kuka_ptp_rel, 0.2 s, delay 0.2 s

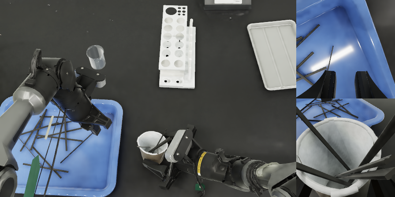R joints 31 119 -43 -44 -51 18, 311 22 44, 37 83 -41, 91 -41 -2, 54. L joints -12 113 -84 -11 69 20, 358 182 80, -5 -15 -99, -47 -87 16, 20. Camera 5 -3 862, 48 5 -87, 4 -100 -4

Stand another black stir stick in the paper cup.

R: GRIP(53.6)
L: PTP_REL {A1 -0.95, A2 0.99, A3 -0.52, A4 2.00, A5 0.18, A6 2.04}
L: GRIP(20.3)
